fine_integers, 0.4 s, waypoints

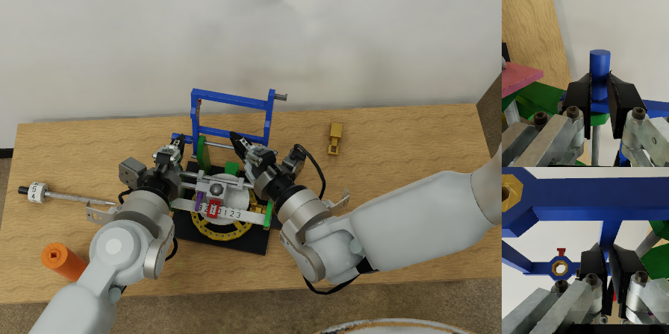R 558 51 400, 83 51 -20, -28 8 -96, 10. L 568 153 375, 86 -24 -46, 44 -12 89, 16. Camera 129 45 1214, 41 -3 -91, -6 -100 0
55767,5100,39977,-14767,10473,-5784,999,56813,15264,37453,17029,13002,7944,1586

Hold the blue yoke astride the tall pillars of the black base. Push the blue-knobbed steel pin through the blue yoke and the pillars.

55769,5099,39980,-14762,10464,-5800,0,56714,14906,37450,17033,12992,7972,0
